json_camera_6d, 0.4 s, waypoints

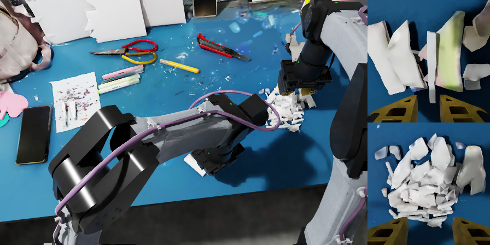R 280 -80 741, 3 45 89, 100 -4 -2, 36. L 77 101 719, 1 44 90, 82 -51 24, 16. Camera 719, -3 -44 -90
{"right": {"position": [0.280, -0.080, 0.741], "rotation": [-0.025, -0.894, 0.448, 0.999, -0.037, -0.018], "gripper": 0.036}, "left": {"position": [0.077, 0.101, 0.719], "rotation": [-0.568, -0.733, 0.373, 0.823, -0.514, 0.242], "gripper": 0.016}}

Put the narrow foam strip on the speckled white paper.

{"right": {"position": [0.280, -0.080, 0.741], "rotation": [-0.025, -0.894, 0.448, 0.999, -0.037, -0.018], "gripper": 0.036}, "left": {"position": [0.079, 0.102, 0.723], "rotation": [-0.568, -0.733, 0.374, 0.823, -0.516, 0.239], "gripper": 0.002}}
